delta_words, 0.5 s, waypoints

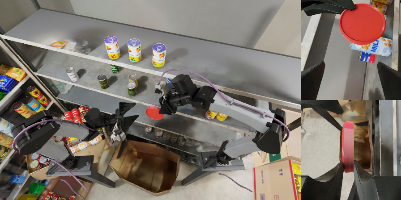R 53 670 383, -75 64 15, 31 14 94, 16. L -76 693 390, 99 -7 14, 10 97 -21, 87. Camera 1199, 0 83 55, 100 0 0

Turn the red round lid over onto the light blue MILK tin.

R right 37 up 21 away 16 tipaway 30 tipright 11 close 16 L left 16 down 18 near 9 tipnear 2 cw 1 tipleft 2
